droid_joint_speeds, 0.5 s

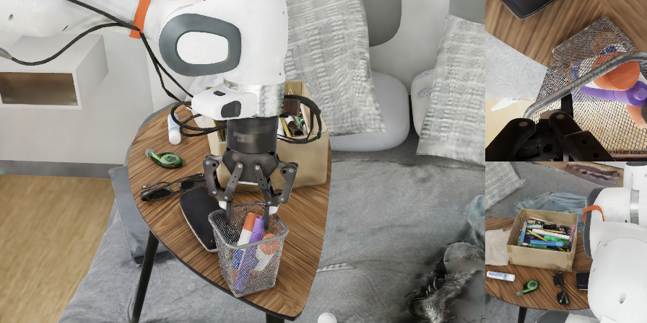R joints -7 34 4 -75 -17 103 105, 699 -107 103, -6 -23 -97, 98 -22 -1, 54. Camera 656 -1123 820, 3 86 -52, 100 -4 -1

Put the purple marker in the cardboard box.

[0.00, 0.00, 0.00, 0.00, 0.00, 0.00, 0.00, 0.39]
